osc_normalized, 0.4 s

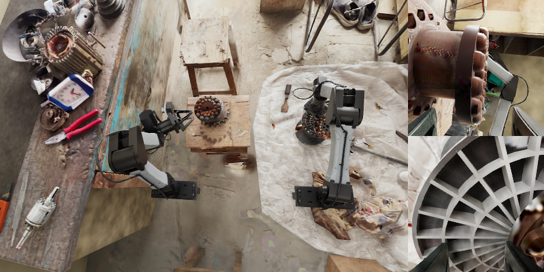R 430 -371 -213, -13 -10 -99, -71 -69 16, 46. L 323 237 92, 47 -87 -15, 9 -12 99, 61. Camera 2 1 945, 25 19 -95, 5 -98 -18

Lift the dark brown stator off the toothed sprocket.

[0.152, 0.047, 0.166, 0.018, -0.103, 0.002, 0.34, 0.000, 0.000, 0.000, 0.000, 0.000, 0.000, -0.27]
